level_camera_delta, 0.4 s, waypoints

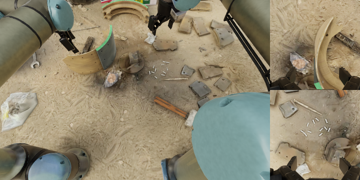R 130 461 523, 2 100 9, -88 6 -47, 86. L -290 485 454, 16 99 5, -35 1 94, 87. Camera 745, 0 91 41, 100 0 0

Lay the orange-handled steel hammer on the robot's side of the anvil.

R598543365495476498501 L500500500500500500499
